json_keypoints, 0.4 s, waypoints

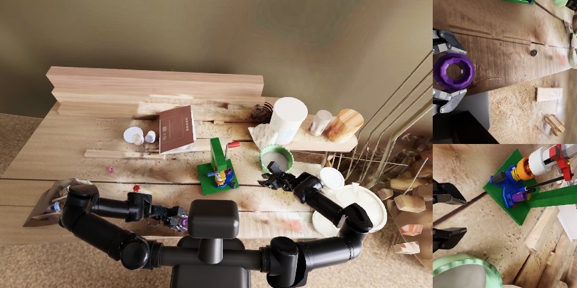R 459 -267 92, 40 56 -72, 81 -59 0, 39. L 212 137 44, -5 -70 -71, -100 7 0, 56. Camera -110 -7 1276, 56 0 -83, 4 -100 2
{"right": {"points": [410.8, -333.8, 178.6, 435.4, -249.3, 91.9, 483.1, -283.9, 91.7]}, "left": {"points": [218.1, 221.6, 129.0, 174.3, 140.0, 43.7, 250.1, 134.8, 43.6]}}

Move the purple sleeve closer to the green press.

{"right": {"points": [349.1, -472.2, 170.7, 386.6, -396.6, 80.5, 426.9, -439.8, 80.3]}, "left": {"points": [222.4, 162.2, 140.1, 223.0, 72.1, 55.1, 281.3, 94.1, 54.9]}}
